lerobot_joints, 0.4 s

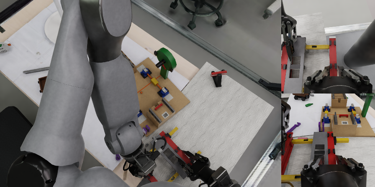R joints -72 62 14 118 -14 -27 -67, 294 13 53, 11 76 -64, 99 -15 0, 30. L joints 124 71 -49 -141 -75 8 -16, 163 56 65, -5 -37 -93, -99 15 -1, 19. Camera 91 35 1016, 29 24 -93, 64 -77 0
{"right_j1.pos": -71.9, "right_j2.pos": 62.3, "right_j3.pos": 14.1, "right_j4.pos": 118.5, "right_j5.pos": -14.0, "right_j6.pos": -27.0, "right_j7.pos": -66.8, "right_grip.pos": 34, "left_j1.pos": 124.0, "left_j2.pos": 70.5, "left_j3.pos": -48.6, "left_j4.pos": -141.2, "left_j5.pos": -74.8, "left_j6.pos": 8.1, "left_j7.pos": -16.2, "left_grip.pos": 22}

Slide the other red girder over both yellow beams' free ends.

{"right_j1.pos": -71.9, "right_j2.pos": 62.3, "right_j3.pos": 14.1, "right_j4.pos": 118.5, "right_j5.pos": -14.0, "right_j6.pos": -27.0, "right_j7.pos": -66.8, "right_grip.pos": 22, "left_j1.pos": 123.3, "left_j2.pos": 70.4, "left_j3.pos": -49.1, "left_j4.pos": -139.7, "left_j5.pos": -74.9, "left_j6.pos": 7.9, "left_j7.pos": -14.3, "left_grip.pos": 0}
